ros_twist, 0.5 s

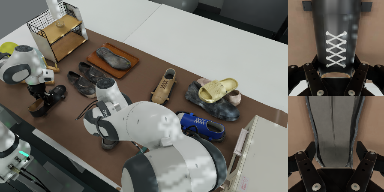R 326 -6 49, -3 0 -100, 3 -100 0, 75. L 255 421 42, -17 -1 -98, 10 -100 -1, 70. Camera -6 -375 965, 51 31 -80, 52 -85 1

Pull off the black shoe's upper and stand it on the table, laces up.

right_twist: {linear: {x: 0.000, y: 0.000, z: -0.010}, angular: {x: 0.00, y: 0.00, z: -0.01}}
right_gripper: {position: 0.075}
left_twist: {linear: {x: 0.000, y: 0.001, z: -0.012}, angular: {x: 0.00, y: 0.00, z: 0.00}}
left_gripper: {position: 0.031}
